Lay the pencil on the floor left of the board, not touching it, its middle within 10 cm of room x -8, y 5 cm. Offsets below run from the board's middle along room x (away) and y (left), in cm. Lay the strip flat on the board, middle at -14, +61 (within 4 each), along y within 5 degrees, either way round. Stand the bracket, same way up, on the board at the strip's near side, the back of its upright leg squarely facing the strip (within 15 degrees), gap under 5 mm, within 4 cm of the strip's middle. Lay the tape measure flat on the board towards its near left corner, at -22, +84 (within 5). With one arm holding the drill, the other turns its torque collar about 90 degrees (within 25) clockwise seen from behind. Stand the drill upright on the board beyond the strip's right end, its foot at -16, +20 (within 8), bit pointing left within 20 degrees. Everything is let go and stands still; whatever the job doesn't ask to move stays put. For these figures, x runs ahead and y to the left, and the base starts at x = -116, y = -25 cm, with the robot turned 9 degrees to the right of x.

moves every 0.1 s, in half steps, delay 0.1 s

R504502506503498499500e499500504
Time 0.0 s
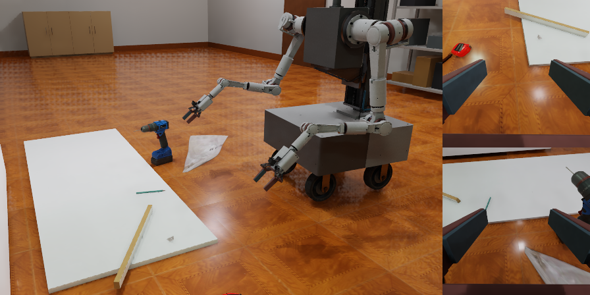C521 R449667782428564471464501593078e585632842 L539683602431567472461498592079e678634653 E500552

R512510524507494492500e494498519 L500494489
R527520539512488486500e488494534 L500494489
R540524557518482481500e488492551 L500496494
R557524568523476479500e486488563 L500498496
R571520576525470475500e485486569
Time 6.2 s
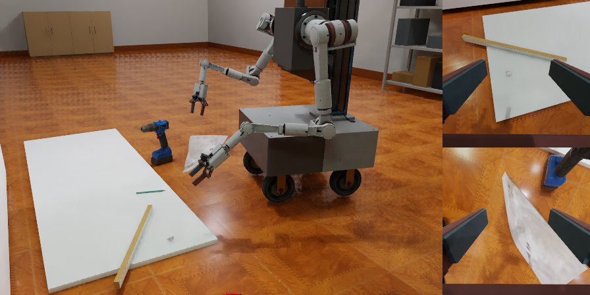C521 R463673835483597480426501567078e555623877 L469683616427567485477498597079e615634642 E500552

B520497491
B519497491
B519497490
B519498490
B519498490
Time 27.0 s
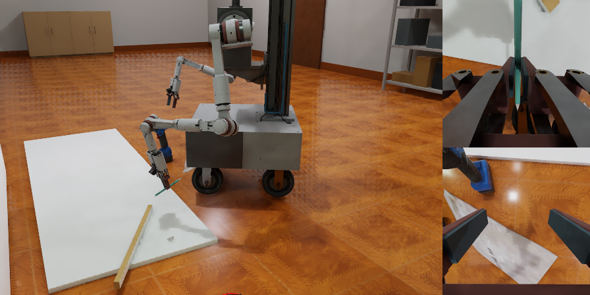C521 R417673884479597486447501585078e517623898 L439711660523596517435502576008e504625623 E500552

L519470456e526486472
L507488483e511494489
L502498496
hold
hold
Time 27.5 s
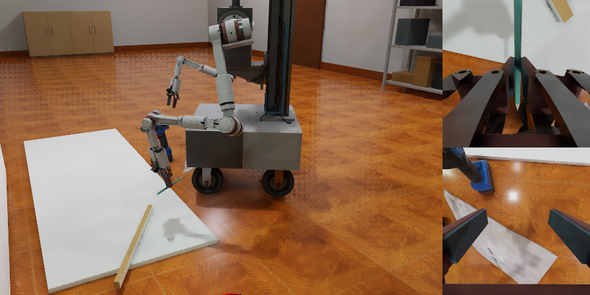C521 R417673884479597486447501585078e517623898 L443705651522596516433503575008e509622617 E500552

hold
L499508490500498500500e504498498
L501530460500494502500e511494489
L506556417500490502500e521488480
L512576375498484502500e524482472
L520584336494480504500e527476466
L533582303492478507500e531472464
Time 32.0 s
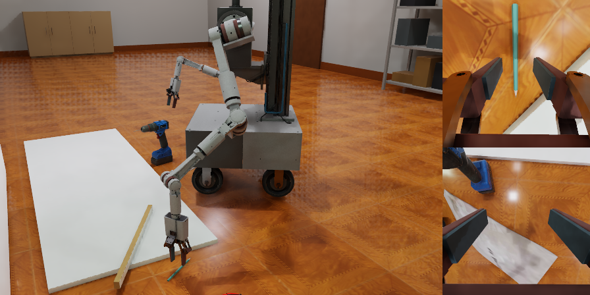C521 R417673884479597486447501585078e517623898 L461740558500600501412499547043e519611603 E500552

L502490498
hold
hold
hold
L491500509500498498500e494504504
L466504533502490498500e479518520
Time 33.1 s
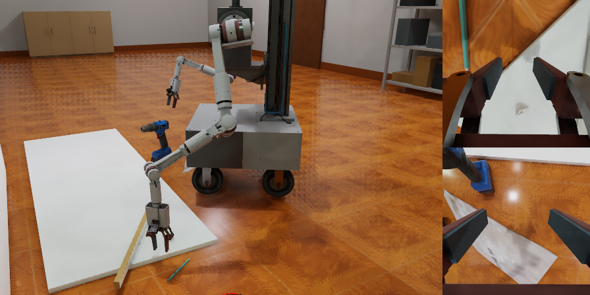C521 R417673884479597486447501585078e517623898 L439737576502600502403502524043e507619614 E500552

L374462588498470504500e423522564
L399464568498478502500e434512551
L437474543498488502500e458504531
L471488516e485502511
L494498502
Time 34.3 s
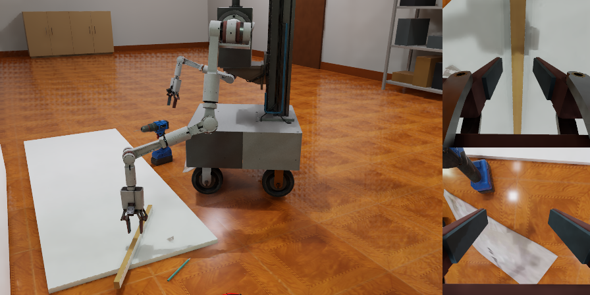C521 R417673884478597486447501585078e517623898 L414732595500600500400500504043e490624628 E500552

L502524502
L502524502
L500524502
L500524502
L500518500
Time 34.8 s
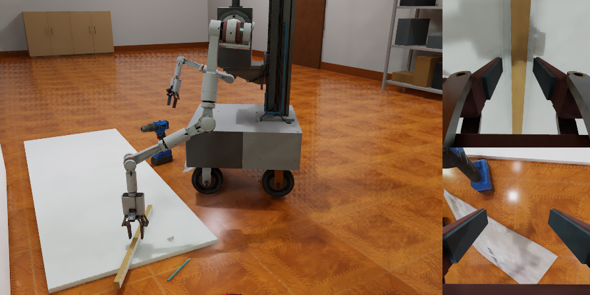C521 R417673884478597486447501585078e517623898 L414738595500600500400500503043e488623629 E500552

L500514500
L500510502
L500506502
L500502500502500500460
L498500500502500500460
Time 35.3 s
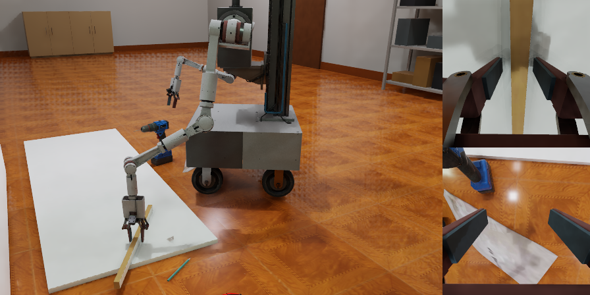C521 R417673884478597486447501585078e517623898 L414741595500600500400500503043e486623629 E500552

L500500500500500500470
L500498500500500500480
L500500500500500500480
L500500500500500500480
L500488500
L500476500
L500472500
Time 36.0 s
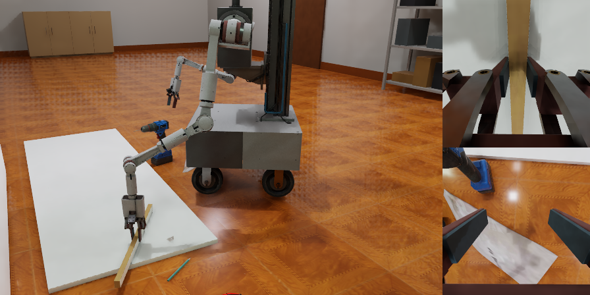C521 R417673884478597486447501585078e517623898 L414740596500600501400500504020e486623629 E500552

L500472498
L500472498
L500472498
L498476500
L500488500
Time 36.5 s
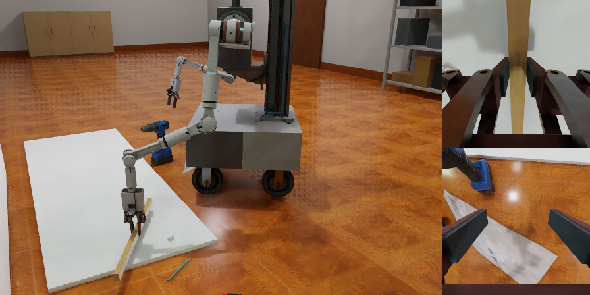C521 R417673884478597486447501585078e517623898 L414733596500600501400500504020e490624628 E500552

hold
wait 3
L500500502e500500500
L503502508498496498490e504502502
L505502518496492498490e510504503
L506504530496490500490e518506505
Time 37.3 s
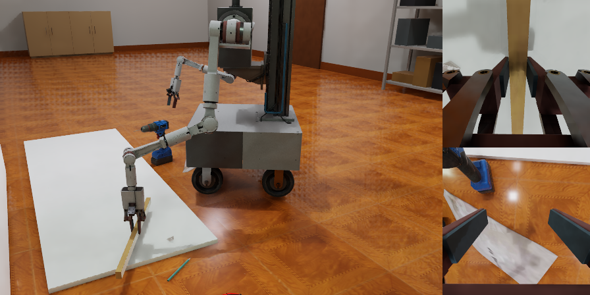C521 R417673884478597486447501585078e517623898 L414732596501600500400501500020e491624628 E500552

L511506539496486498490e524508504
L514506551496484498490e526508504
L517506561496484500490e533510505
L521506569498482500490e535510507
L528508578498480500490e537508507
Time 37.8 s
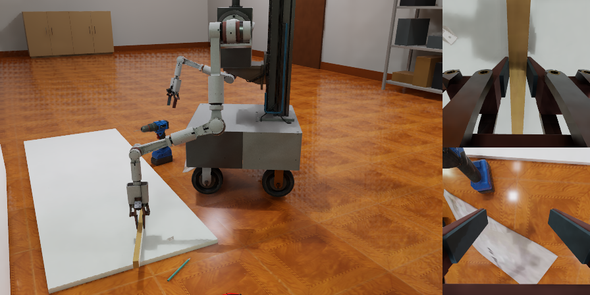C521 R417673884478597486447501585078e517623898 L417733609501600496401501484020e498626629 E500552

L529508586498480500490e539508507
L533506592500480500490e539508507
L535504594502480502490e539506507
L538502595504480502490e539506507
L539500591504480502490e537506507
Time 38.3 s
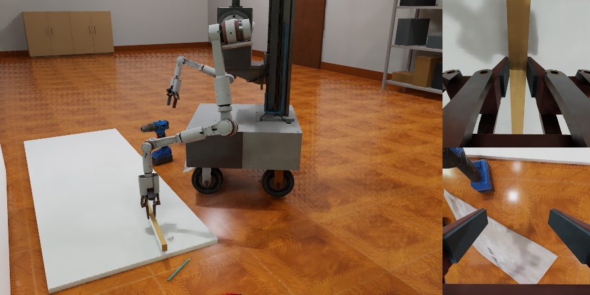C521 R417673884478597486447501585078e517623898 L424734630501600496406499466020e507628631 E500552

L537496583504482502490e533504507
L536496573504484500490e529502506
L529498560504488500490e522502504
L522498544504492502490e518500503
L514498527502494502490e512500501
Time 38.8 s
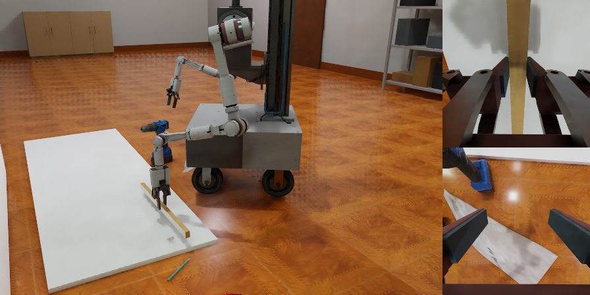C521 R417673884478597486447501585078e517623898 L434733652501600500414500449020e515629633 E500552

L507498509e504500502
hold
hold
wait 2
L498508504
L496518504
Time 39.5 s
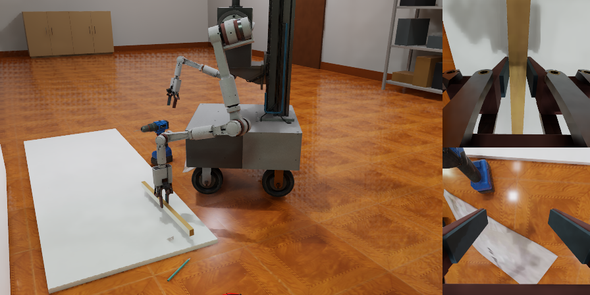C521 R417673884478597486447501585078e517623898 L435733655500600500415500448021e517629633 E500552

L498520502
L498520502
L500522500
L500522500
L500516500e497506518
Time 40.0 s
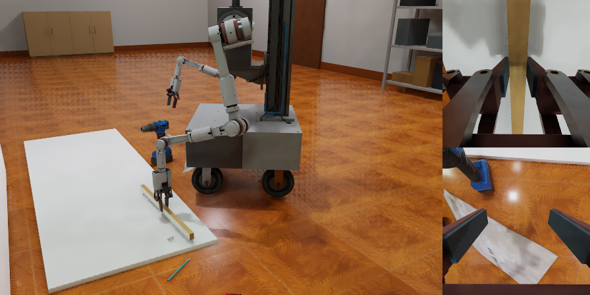C521 R417673884478597486447501585078e517623898 L435738655500600500415500447021e516630634 E500552

L500514500e499506518
L500510504
L502506500
L500502500500500500520
L500500500500500498520
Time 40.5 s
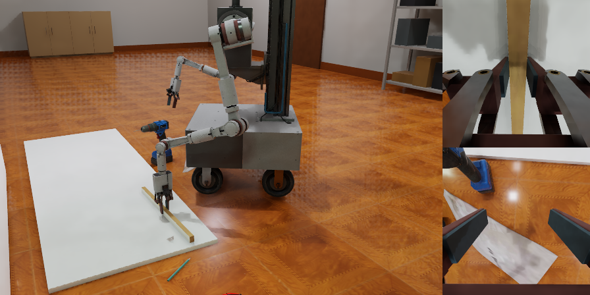C521 R417673884478597486447501585078e517623898 L435741655500600500415500448021e515631637 E500552

L500500500500500500517
hold
hold
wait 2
L500488500
L500476500
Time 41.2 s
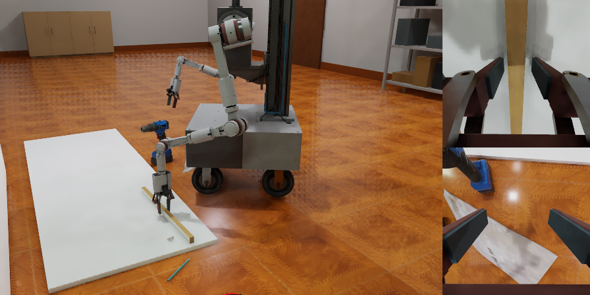C521 R417673884478597486447501585078e517623898 L434741655500600500415500448039e515631637 E500552

L500472500
L500472500
L498472500
L500472500
L500478500
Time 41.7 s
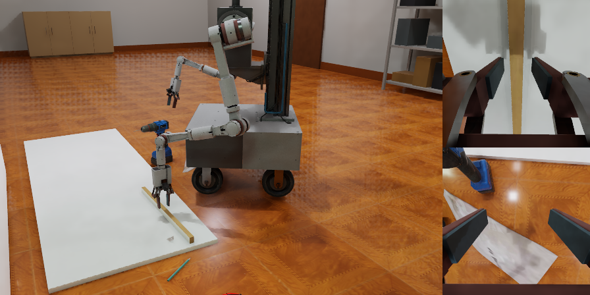C521 R417673884479597486447501585078e517623898 L434733656500600500414500448039e516630636 E500552

L500490500
hold
hold
hold
L506502475502498498500e503496492
L523506412502490496500e518488473
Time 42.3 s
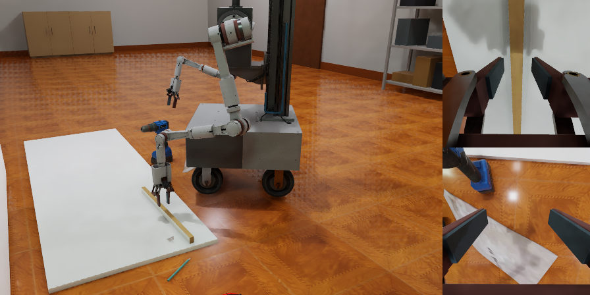C521 R417673884478597486447501585078e517623898 L434731655500600501415501448039e518630634 E500552

L540504344500480496500e535480455
L553494305498476496500e544472446
L550480299498476500500e544468446
L538470326498478504500e539470455
L525476390498486504500e524480472
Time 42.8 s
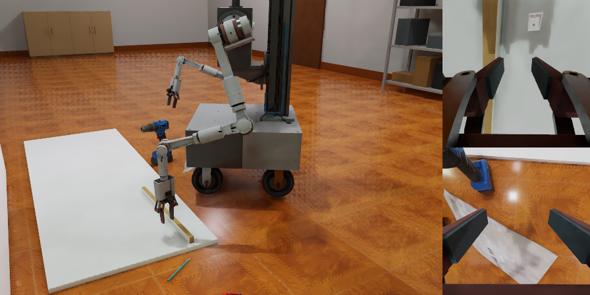C521 R417673884479597486447501585078e517623898 L445729612501600501426502433039e526624624 E500552

L511490457e511492489
L503498492
hold
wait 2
L500510502
L500520504
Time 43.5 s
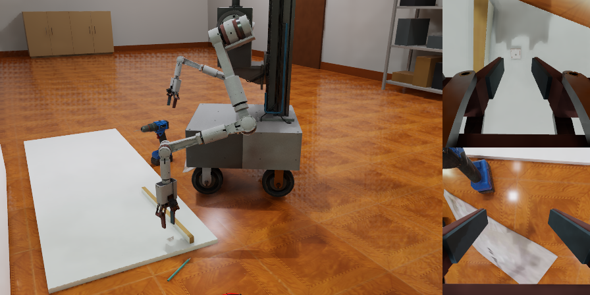C521 R417673884479597486447501585078e517623898 L447727601500600501429500429039e529622621 E500552

L502524504
L502524504
L500524504
L500524504
L500524502
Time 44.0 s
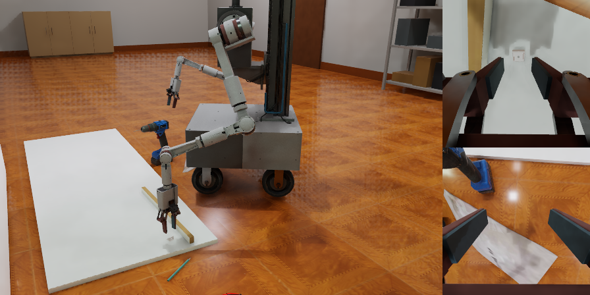C521 R417673884479597486447501585078e517623898 L448734602500600501429501429039e528623622 E500552

L500524500
L500524502
L500524502
L500520500
L500514500
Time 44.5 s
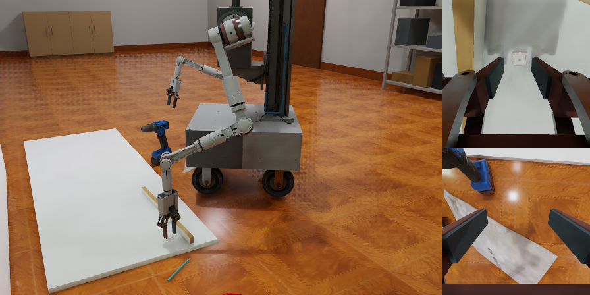C521 R417673884479597486447501585078e517623898 L448740603500600501429501429039e525624623 E500552

L500508500
L500506500
L500502500500498500461
L500500500500498500461
L498500500500500500474
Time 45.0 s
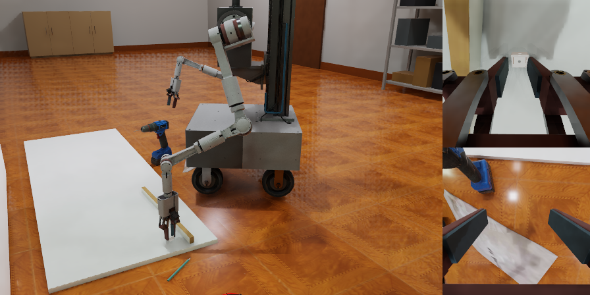C521 R417673884479597486447501585078e517623898 L448742603500600501429501429023e525624624 E500552

L500500500500500500481
L500500500500500500481
L500500500500500500481
L500488500
L500476500
L498472498
L500472500
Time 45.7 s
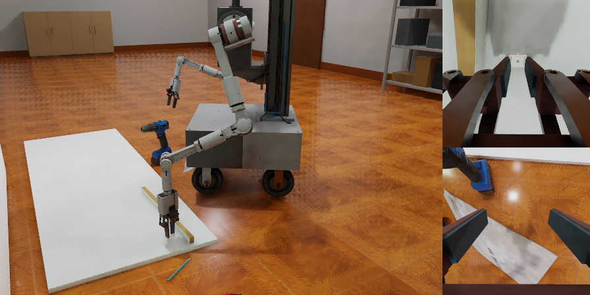C521 R417673884479597486447501585078e517623898 L448740604500600501429501430019e525624624 E500552

L500472500
L500480498
L502480498
L500476500
L500474500
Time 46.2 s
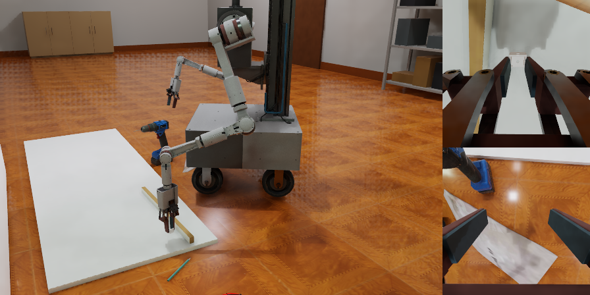C521 R417673884479597486447501585078e517623898 L448733603500600501429501430019e528623622 E500552

L500472500
L500472498
L498480498
L500492500
hold
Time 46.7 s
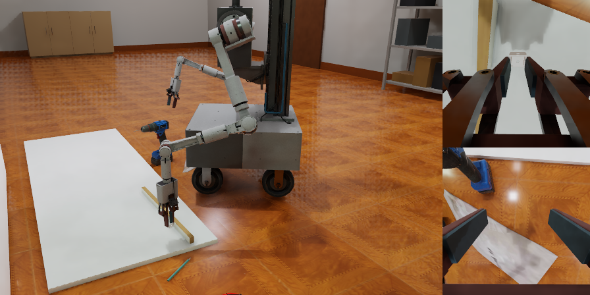C521 R417673884479597486447501585078e517623898 L448727603500600501429501430019e530622621 E500552

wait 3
L500502502500502500490e498500502
L501504508500508500490e498504506
L501506518500516498490e501506512
L502508528500524498490e499508518
L503510536500532500490e504510524
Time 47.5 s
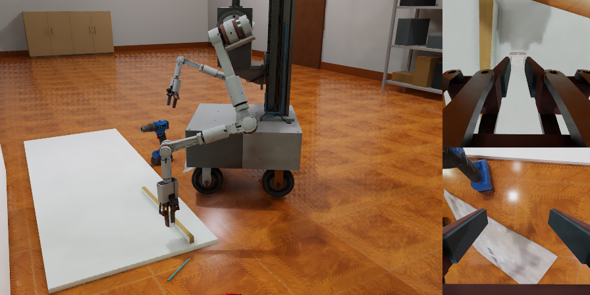C521 R417673884479597486447501585078e517623898 L449727605501600501424501435019e530623623 E500552

L503512544500538498490e502514528
L504512550502542498490e500514532
L500512554502546500490e501516538
L500512558502550498490e501516540
L499510564502554498490e499516542
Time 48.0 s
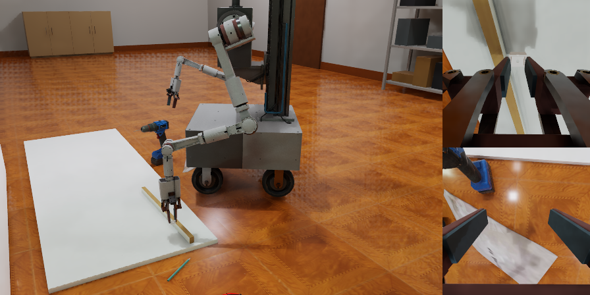C521 R417673884479597486447501585078e517623898 L449730616502600500406502466019e531626630 E500552

L497508568502556500490e502516546
L497508568502556500490e502514546
L493506569502556500490e500514546
L491502569502554502490e500512548
L491498569502554502490e500510548
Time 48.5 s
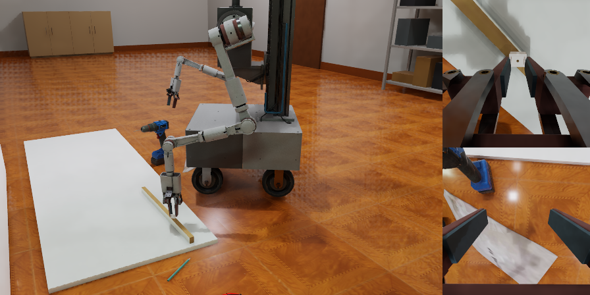C521 R417673884479597486447501585078e517623898 L448732635503600500403503526019e531630643 E500552

L491496565502554500490e498510546
L489494561502550502490e495508542
L486494557502546502490e497506540
L490494553502542502490e497506538
L490492547500536502490e499504534
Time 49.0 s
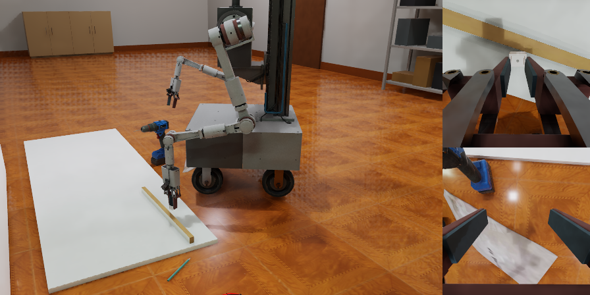C521 R417673884479597486447501585078e517623898 L446731651502600501427501568019e530633654 E500552

L491492539500530502490e498504528
L491494533502526502490e498502522
L494496523500518500490e497502516
L495496514500510500490e499500510
L496498506e500500504
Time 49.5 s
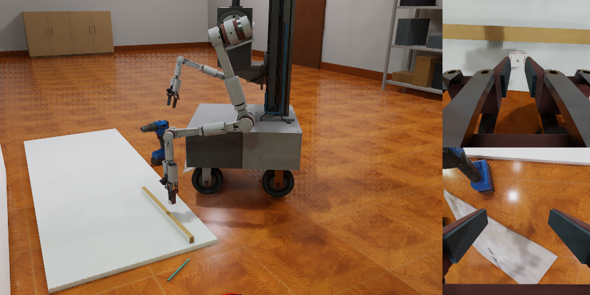C521 R417673884479597486447501585078e517623898 L444729659501600501445500584019e530633661 E500552

hold
hold
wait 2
L500512500
L500524502
L502516500
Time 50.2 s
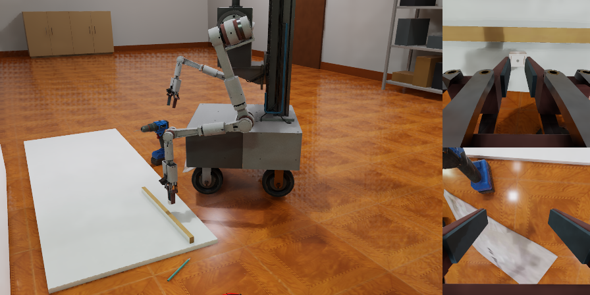C521 R417673884479597486447501585078e517623898 L443731660501600501446500584019e529633661 E500552

L500514500500502500490
L498524500
L500516500
L502514500
L500524502
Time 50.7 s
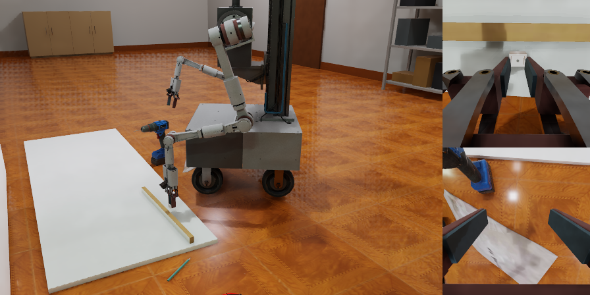C521 R417673884479597486447501585078e517623898 L444735660501600501447500585019e528634661 E500552

L500516500
L498514498
L494522496
L498516498
L496508496
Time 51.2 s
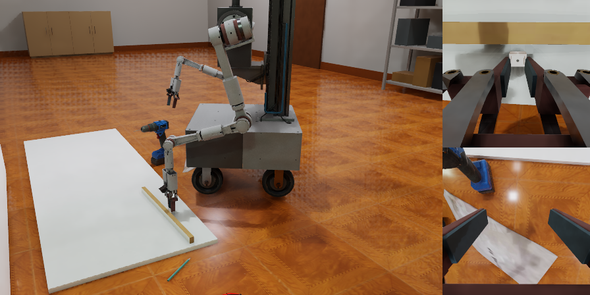C521 R417673884479597486447501585078e517623898 L443741660501600501447500585019e526634661 E500552

L490508495
L487504493
L489500493
L489500493
L492500495
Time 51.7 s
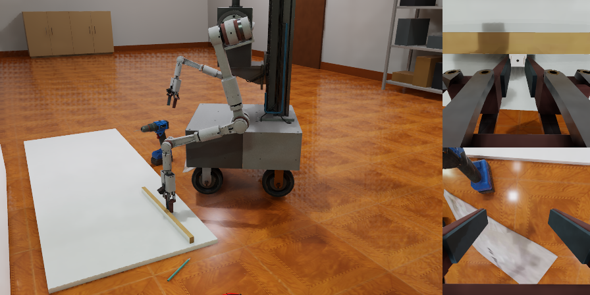C521 R417673884479597486447501585078e517623898 L441742659501600501447500585019e524634660 E500552

L496500496500500500520
L498500498500500500520
L500500498500500500517
hold
hold
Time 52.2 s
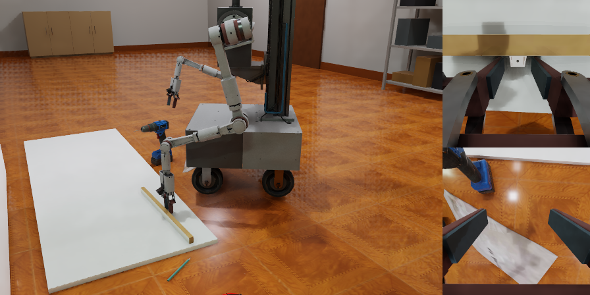C521 R417673884479597486447501585078e517623898 L439742658501600501447499585038e523634660 E500552

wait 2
L504492504
L511486507
L506478506500500500540
L502474502500500500540
L498472500500500502528
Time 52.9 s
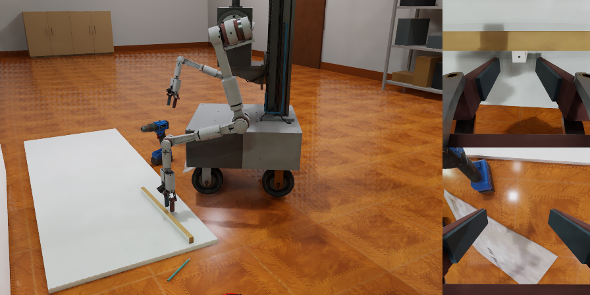C521 R417673884479597486447501585078e517623898 L441739659501600501447500585049e524634660 E500552

L500472500500500500510
L500480500
L498480500
L500474500
L500472500
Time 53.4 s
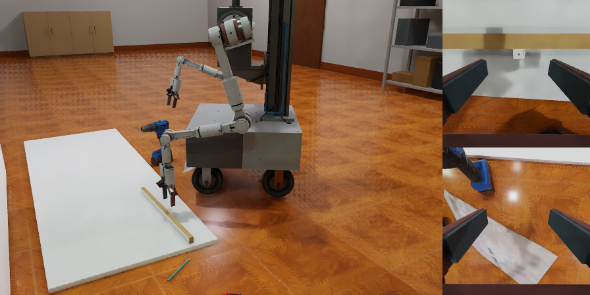C521 R417673884479597486447501585078e517623898 L440732658501600501447500585077e526634660 E500552

L500474500
L498480500
L498492500
L500498502
hold
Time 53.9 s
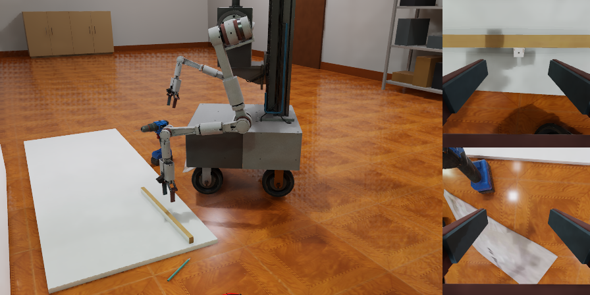C521 R417673884479597486447501585078e517623898 L440727658501600501447500585077e527634659 E500552

hold
B499505504
B497509507
B495513510
B494516512
B494517513
B493518513
B493518513
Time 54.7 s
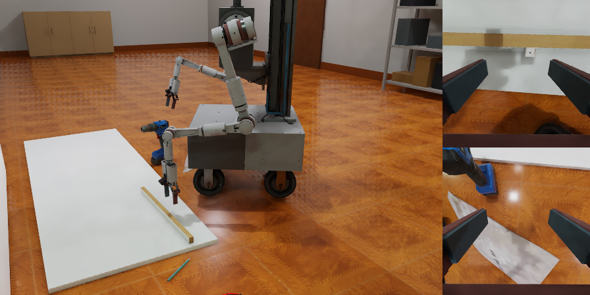C521 R416673877479597485445501584078e515623893 L444727652501600501445500584077e531634656 E500552

B493518513
B493518513
B493517514
B493517513
B493517513
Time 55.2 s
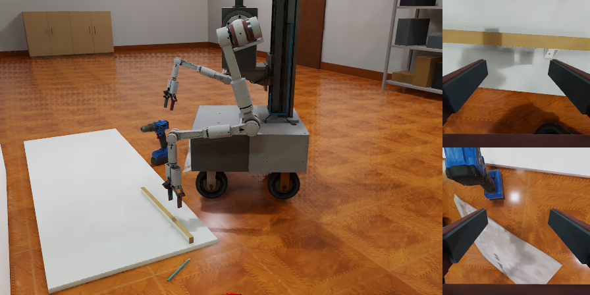C521 R414673867479597485443501582078e513623887 L450727643501600501442500582077e536634650 E500552

B493517513
B493517513
B492517514
B492517514
B492517514
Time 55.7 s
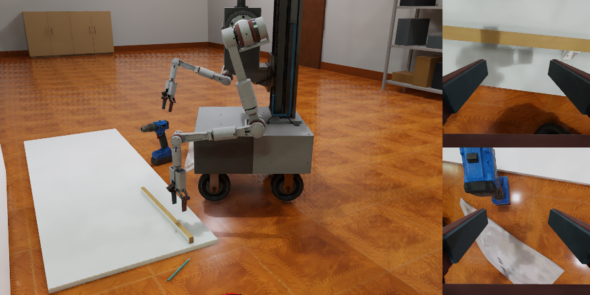C521 R413673858480597484440501580078e511623880 L456727635501600501440500580077e541634644 E500552

B491517513
B491517513
B491517513
B491517513
B491517514
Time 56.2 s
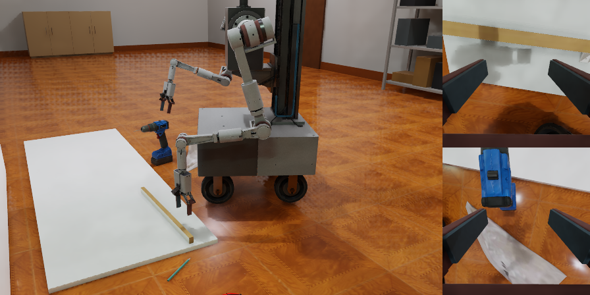C521 R412673849480597484438501578078e509623874 L461727628501600501438500578077e547634639 E500552

B491516514
B491516514
B491516513
B491517513
B493512510
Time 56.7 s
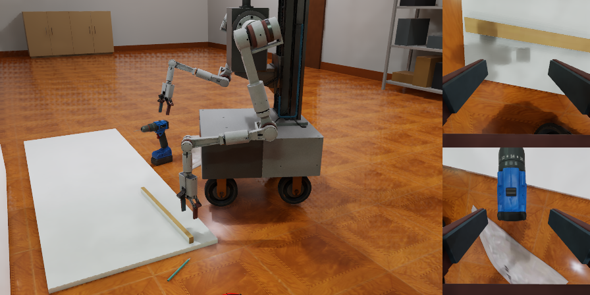C521 R411673838481597483435501576078e508623867 L468727619501600501435500576077e553634634 E500552

B495508506
B497504504
hold
hold
hold
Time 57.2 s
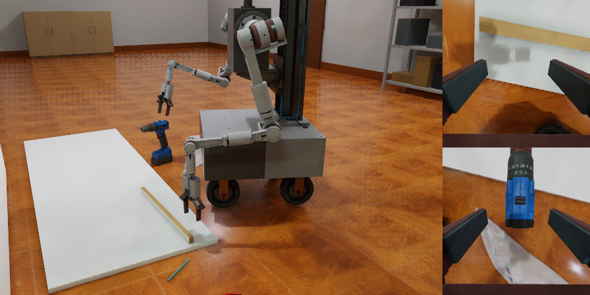C521 R411673834481597483434501575078e507623864 L471727615501600501434500575077e556634631 E500552

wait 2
L500488500
L500476500
L498472500
L498472500
L500472500
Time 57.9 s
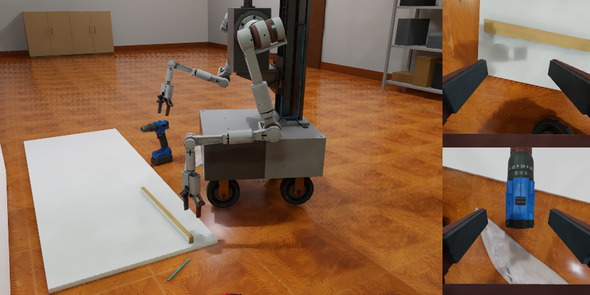C521 R411673833481597483434501575078e507623864 L471722615501600501433500575077e557634631 E500552

L500474500
L498486500
hold
hold
hold
